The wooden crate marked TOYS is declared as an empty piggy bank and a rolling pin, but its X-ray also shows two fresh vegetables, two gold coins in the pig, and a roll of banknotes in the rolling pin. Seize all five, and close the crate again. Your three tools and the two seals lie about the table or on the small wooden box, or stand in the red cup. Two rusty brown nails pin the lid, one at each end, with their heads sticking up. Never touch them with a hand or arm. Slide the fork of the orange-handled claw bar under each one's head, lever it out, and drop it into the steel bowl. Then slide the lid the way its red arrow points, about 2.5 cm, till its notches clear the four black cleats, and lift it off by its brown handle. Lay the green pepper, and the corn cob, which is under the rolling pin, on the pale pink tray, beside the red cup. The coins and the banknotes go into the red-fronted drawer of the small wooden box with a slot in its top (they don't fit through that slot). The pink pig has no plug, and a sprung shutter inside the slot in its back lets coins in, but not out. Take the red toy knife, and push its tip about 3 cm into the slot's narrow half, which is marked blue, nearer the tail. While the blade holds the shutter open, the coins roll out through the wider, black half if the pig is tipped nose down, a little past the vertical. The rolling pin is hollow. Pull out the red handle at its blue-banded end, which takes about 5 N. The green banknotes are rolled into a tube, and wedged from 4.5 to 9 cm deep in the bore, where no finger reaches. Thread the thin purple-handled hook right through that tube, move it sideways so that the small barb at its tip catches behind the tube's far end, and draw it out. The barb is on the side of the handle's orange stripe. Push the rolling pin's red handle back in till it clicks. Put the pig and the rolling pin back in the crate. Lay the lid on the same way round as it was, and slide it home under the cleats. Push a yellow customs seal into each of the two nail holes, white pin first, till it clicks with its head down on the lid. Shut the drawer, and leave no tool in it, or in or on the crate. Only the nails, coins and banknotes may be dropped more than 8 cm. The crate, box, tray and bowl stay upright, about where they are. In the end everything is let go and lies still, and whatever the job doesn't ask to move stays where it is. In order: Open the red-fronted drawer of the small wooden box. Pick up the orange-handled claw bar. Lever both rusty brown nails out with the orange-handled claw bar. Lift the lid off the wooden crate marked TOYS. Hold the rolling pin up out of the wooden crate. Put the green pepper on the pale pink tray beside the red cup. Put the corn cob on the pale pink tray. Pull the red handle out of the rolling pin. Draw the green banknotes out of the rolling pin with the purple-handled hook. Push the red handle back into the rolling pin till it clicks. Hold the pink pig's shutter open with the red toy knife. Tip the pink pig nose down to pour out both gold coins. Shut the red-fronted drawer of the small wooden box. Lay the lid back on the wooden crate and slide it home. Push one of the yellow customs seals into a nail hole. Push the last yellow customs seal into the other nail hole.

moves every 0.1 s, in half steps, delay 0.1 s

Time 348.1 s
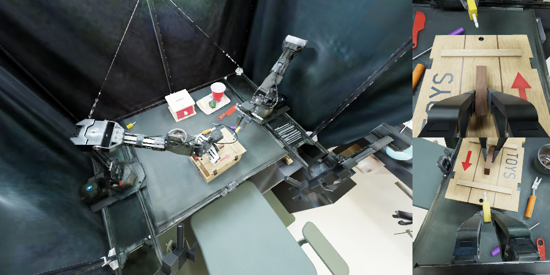C558 R543676365452571449426499568011 L519683342558571540445499583014

R490482483
R492482483494500503490
R490482485
R490482483494500503490
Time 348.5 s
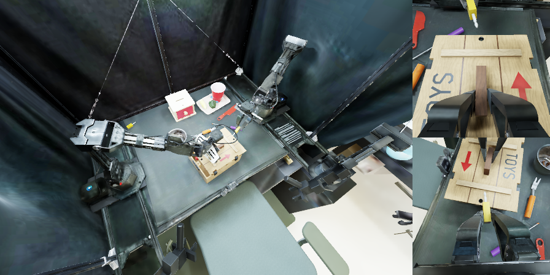C558 R543675365452571449426499568011 L519683342558571540445499583014

R492482483
R492482483
R490482483494500503490
R490482483494498503490
R492484485
R490482485
R490482485497500505490
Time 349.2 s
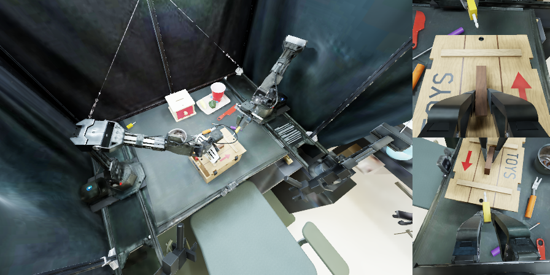C558 R543676365452571448426500567011 L519683342558571540445499583014

R490480485497500505490
R490480483495500505490
R490480483494500503490
R492482483494500503490
